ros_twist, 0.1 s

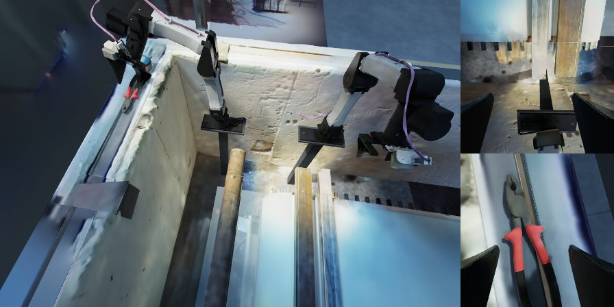R 107 -578 955, 80 -26 -55, -22 -97 14, 76. L 272 294 928, 46 1 -89, 1 -100 -1, 87. Camera 664 -124 1549, -48 -6 -88, -14 99 1

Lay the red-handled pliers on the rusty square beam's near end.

right_twist: {linear: {x: 0.008, y: -0.002, z: -0.021}, angular: {x: 0.02, y: -0.01, z: 0.15}}
right_gripper: {position: 0.075}
left_twist: {linear: {x: 0.000, y: 0.000, z: 0.000}, angular: {x: 0.00, y: 0.00, z: 0.00}}
left_gripper: {position: 0.087}
